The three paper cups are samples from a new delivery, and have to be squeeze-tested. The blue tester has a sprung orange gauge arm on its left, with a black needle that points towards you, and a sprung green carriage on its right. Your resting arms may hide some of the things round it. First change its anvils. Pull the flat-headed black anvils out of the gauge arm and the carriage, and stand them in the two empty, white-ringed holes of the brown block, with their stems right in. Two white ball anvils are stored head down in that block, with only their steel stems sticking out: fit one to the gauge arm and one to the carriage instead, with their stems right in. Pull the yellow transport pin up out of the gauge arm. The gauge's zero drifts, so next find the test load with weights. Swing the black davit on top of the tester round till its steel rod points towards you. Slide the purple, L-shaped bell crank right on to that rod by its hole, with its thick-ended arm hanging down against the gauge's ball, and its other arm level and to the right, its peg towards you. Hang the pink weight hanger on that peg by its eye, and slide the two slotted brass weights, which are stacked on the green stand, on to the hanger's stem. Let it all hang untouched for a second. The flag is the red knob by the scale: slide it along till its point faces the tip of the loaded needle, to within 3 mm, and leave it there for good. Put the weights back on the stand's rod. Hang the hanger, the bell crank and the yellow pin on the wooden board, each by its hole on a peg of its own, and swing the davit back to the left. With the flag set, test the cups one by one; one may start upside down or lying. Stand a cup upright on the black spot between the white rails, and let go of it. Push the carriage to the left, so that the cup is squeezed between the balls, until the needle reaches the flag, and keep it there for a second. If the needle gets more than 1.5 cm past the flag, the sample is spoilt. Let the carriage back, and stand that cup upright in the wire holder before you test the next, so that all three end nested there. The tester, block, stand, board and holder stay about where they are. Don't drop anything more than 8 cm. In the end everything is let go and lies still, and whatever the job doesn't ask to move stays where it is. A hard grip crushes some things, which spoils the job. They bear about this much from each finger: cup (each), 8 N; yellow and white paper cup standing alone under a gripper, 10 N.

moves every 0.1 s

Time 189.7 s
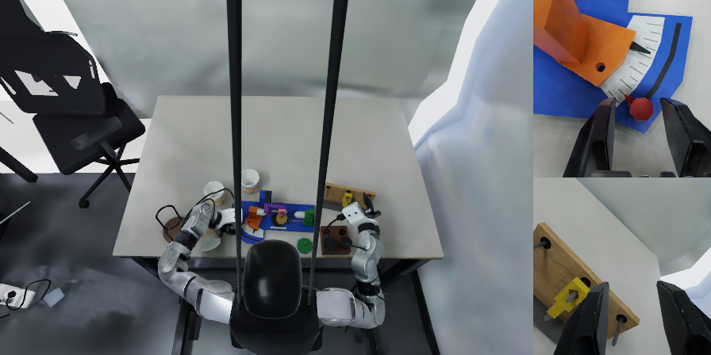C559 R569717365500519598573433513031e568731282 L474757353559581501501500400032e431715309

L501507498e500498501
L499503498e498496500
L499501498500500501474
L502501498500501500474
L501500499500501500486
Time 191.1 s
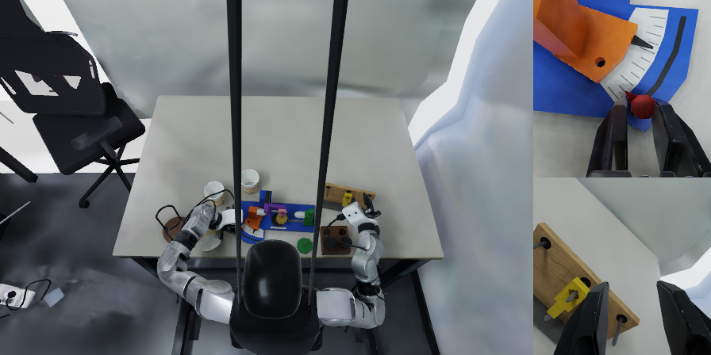C559 R569717365500519598573433513031e568731282 L474759353558582503503501400015e430714309

L513500490500485500490
L517500488500481500490
L516500490500483500490
L513500493499486500490
L508500496499492500490
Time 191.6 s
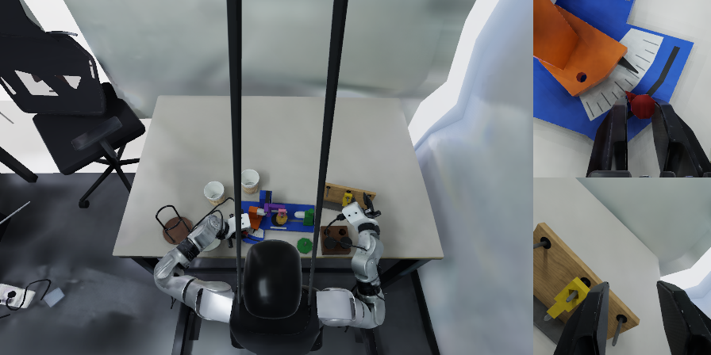C559 R569717365500519598573433513031e568731282 L479759349555582516524502403016e429715305

L507500497499493500490
L507500497499493499490
L508500496500492499490
L508500496500492499490
L509500496500492500490
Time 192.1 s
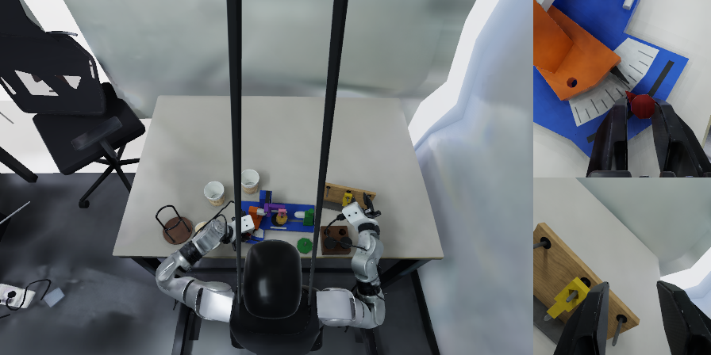C559 R569717365500519598573433513031e568731282 L482759348554582521534502406015e429718304

L507500497499494500490
L504500498499496500490
L502500499
hold
hold
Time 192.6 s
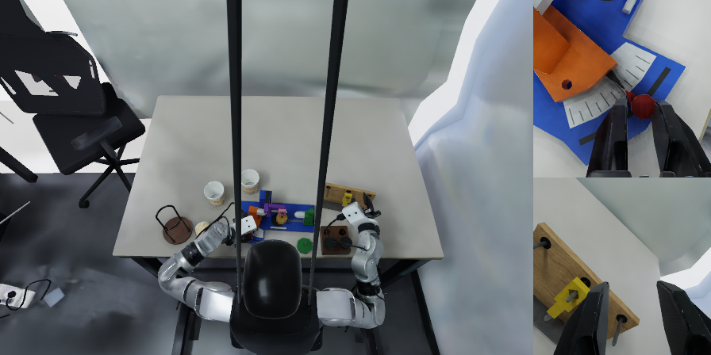C559 R569717365500519598573433513031e568731282 L483759347552582523538502408015e430719304

hold
L501500499500500500515
L501500499500500500515
L500501500500500500512
L497502502
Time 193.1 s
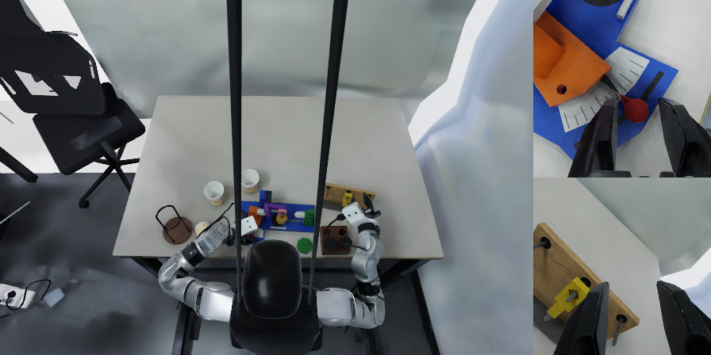C559 R569717365500519598573433513031e568731282 L484758346554581522537501407029e430719305

L497502502
L497502501
L498501501
L494494499
L489486497
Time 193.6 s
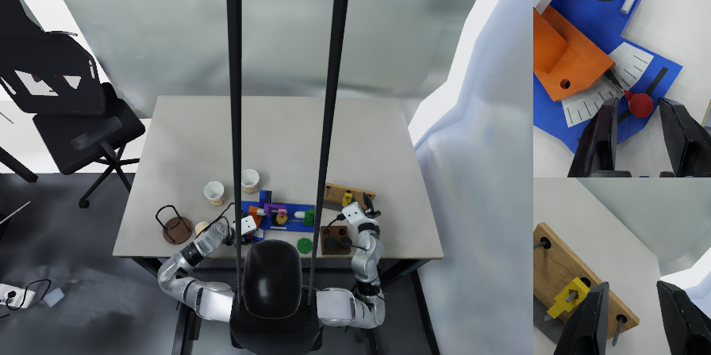C559 R569717365500519598573433513031e568731282 L482758347552582523538502408029e430719304

L487480495
L489478493
L503479498506497497505
L516481504512493494505
L525483507515490491507
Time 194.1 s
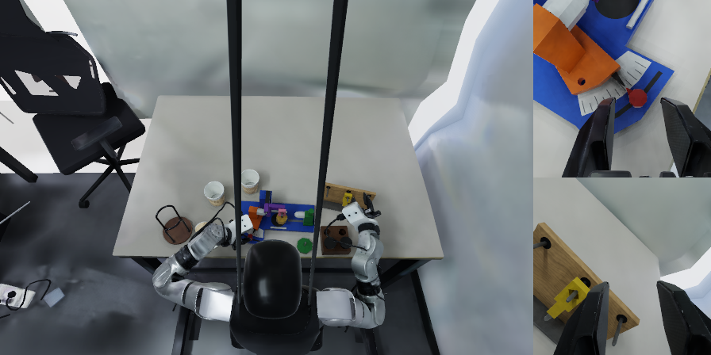C559 R569717365500519598573433513031e568731282 L483750346555577532543507410034e429719301

L523485509515489491505
L522488510514488491507
L521490510513487491505
L520492509511485491507
L519493508511484492505
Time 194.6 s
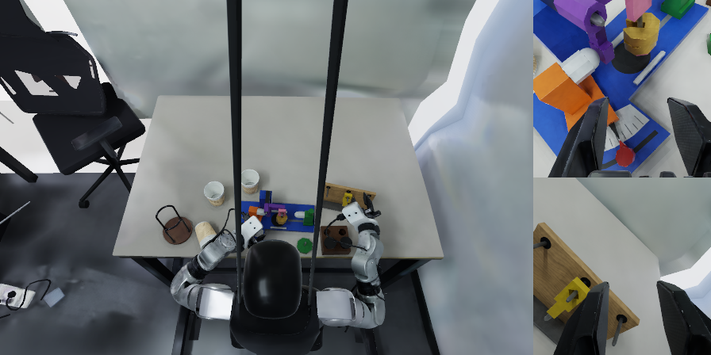C559 R569717365500519598573433513031e568731282 L493745350557560556562513423044e438731299

L518495509510484492507
L519497507509484493505e525519493
L520498507507484492506
L521499505506484491500
L515501502503490494500
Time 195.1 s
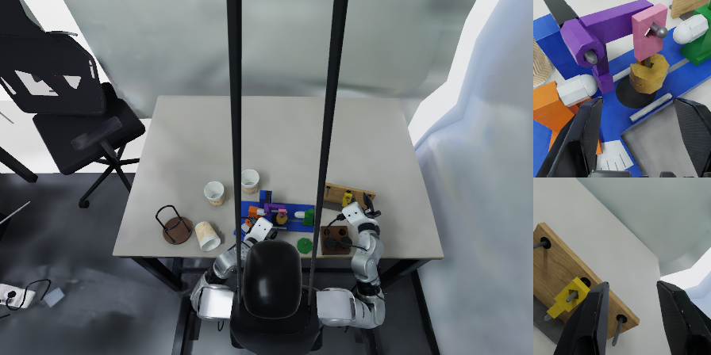C559 R569717365500519598573433513031e568731282 L500744354547546575582511443052e450740295

L512501503503491496500
L513501502502491496500
L516501501502490495500
L511501500502494497500
L510501499502496497500
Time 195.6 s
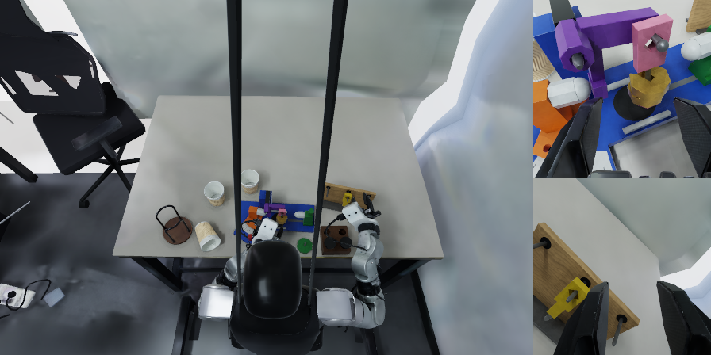C559 R569717365500519598573433513031e568731282 L503745356537542583590508456052e457742292

L511501499501496497500
L513501499501495496500
L513501499501494496500
L512501499501495496500
L511499498501498497500
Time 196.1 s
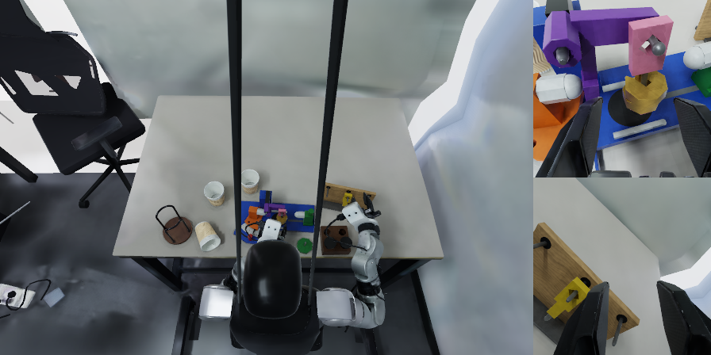C559 R569717365500519598573433513031e568731282 L506746357530540587594504466052e461743290

L508498497
L507498496
L507498496
L507498496
L507498496
L506498496
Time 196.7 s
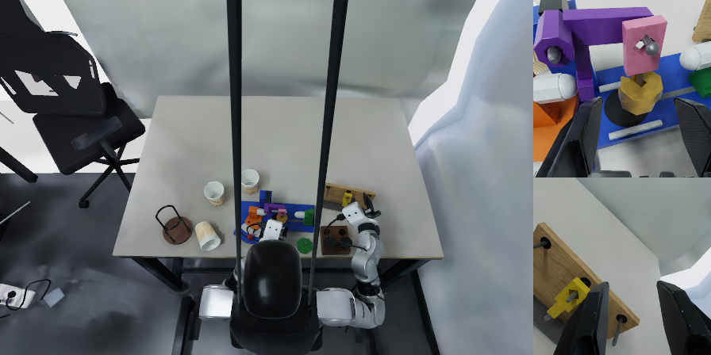C559 R569717365500519598573433513031e568731282 L507746356530540587594504466052e462743290

L504498498
L503498499
L501498500
hold
hold
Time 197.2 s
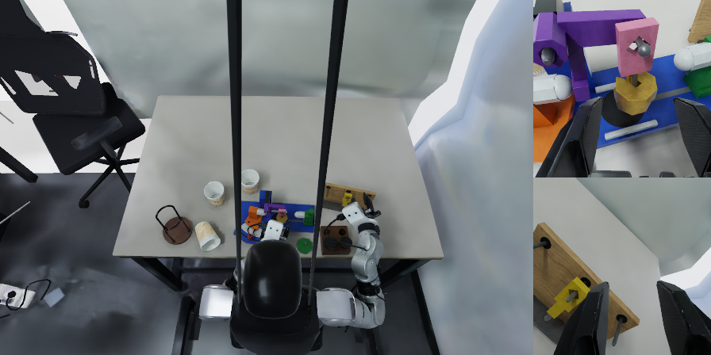C559 R569717365500519598573433513031e568731282 L507746356531539587594503465052e462743290

hold
hold
L502503507
L504505513
L504508516500500499500
L502507511
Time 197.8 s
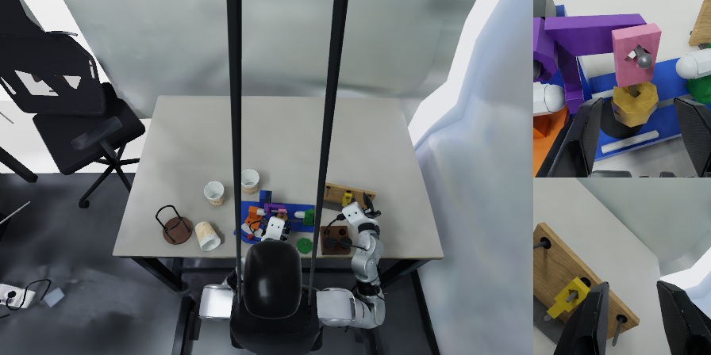C559 R569717365500519598573433513031e568731282 L509747359532539586593502464052e463743292

L501505509
L501504509
L502504510
L501504509
L501504509
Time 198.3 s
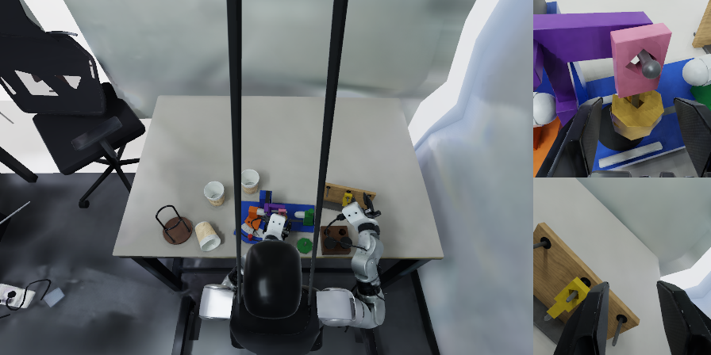C559 R569717365500519598573433513031e568731282 L510749362532539586593502464052e464743294

L501503508
L500502505
L499500502
L499499501500500500471
L499500501500500500471
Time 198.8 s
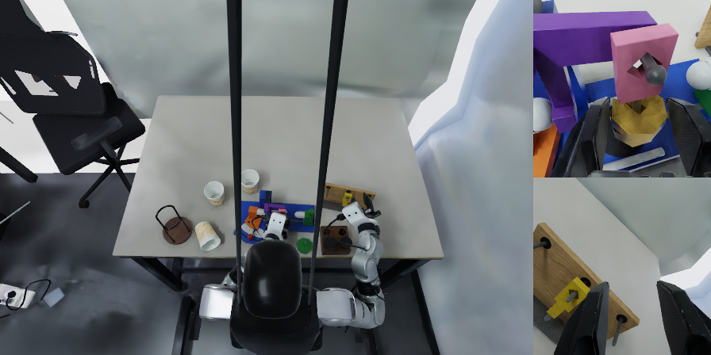C559 R569717365500519598573433513031e568731282 L510749364532539586594502465039e464743295

L499500501500500500482
L500499500500500500488
L500500500500500500488
L500500500500500500488
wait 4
L500497500
L500494500
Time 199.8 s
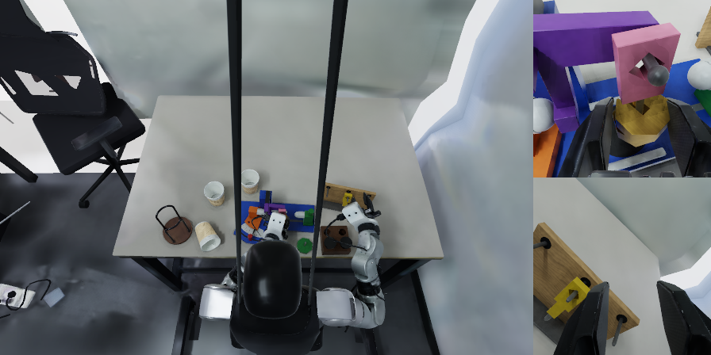C559 R569717365500519598573433513031e568731282 L510749364532539586593502465036e464743295

L500494500
L500495501
L504497493
L507498486
L511498481
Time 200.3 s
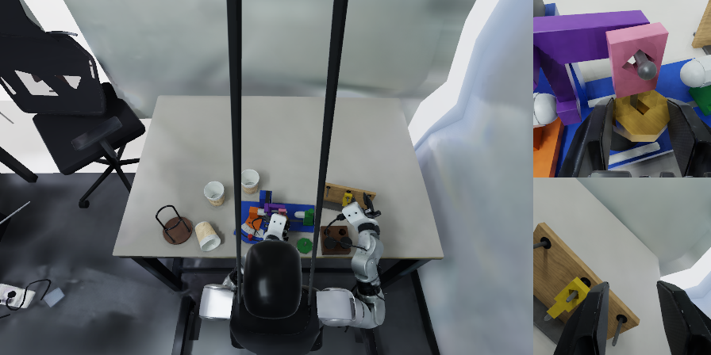C559 R569717365500519598573433513031e568731282 L511748361532540586594502465036e465743294

L511498480
L507497487
L504498493
L508494492501507500490
L514491488500514500490
